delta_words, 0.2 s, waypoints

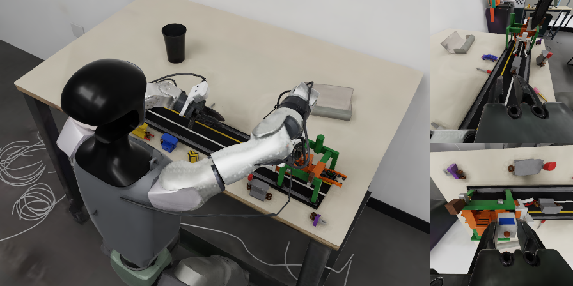R 187 805 708, 9 99 13, -84 0 55, 28. L 13 828 848, 88 42 -21, -23 0 -97, 18. Camera 923, 0 73 68, 100 0 0

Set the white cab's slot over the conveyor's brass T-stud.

R right 1 down 3 near 2 tipaway 0 close 28 L right 0 open 1
